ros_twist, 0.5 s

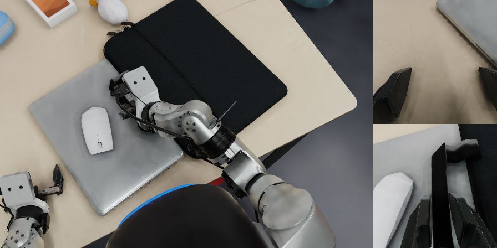R 384 -32 47, 71 29 -64, 16 -95 -26, 19. L 349 209 10, 86 -23 -45, -27 -96 -4, 80. Camera 50 1 695, 33 -18 -93, -48 -88 0

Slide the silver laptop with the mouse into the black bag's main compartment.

right_twist: {linear: {x: 0.000, y: 0.001, z: 0.000}, angular: {x: 0.00, y: 0.00, z: -0.01}}
right_gripper: {position: 0.000}
left_twist: {linear: {x: 0.003, y: -0.037, z: -0.002}, angular: {x: 0.00, y: 0.00, z: 0.00}}
left_gripper: {position: 0.080}
